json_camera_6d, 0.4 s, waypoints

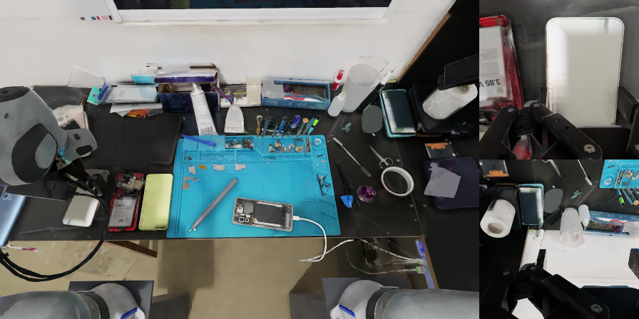R 357 -120 409, 2 -4 100, -100 3 2, 88. L -419 101 725, -3 64 77, -99 -12 6, 75. Camera 711, 0 -42 -91
{"right": {"position": [0.357, -0.120, 0.409], "rotation": [0.028, 0.999, 0.040, -0.999, 0.027, 0.018], "gripper": 0.088}, "left": {"position": [-0.419, 0.101, 0.725], "rotation": [-0.125, 0.761, -0.636, -0.992, -0.116, 0.056], "gripper": 0.075}}

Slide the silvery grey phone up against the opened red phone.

{"right": {"position": [0.357, -0.120, 0.409], "rotation": [0.028, 0.999, 0.040, -0.999, 0.027, 0.018], "gripper": 0.088}, "left": {"position": [-0.409, 0.109, 0.722], "rotation": [-0.038, 0.769, -0.638, -0.999, -0.035, 0.016], "gripper": 0.061}}
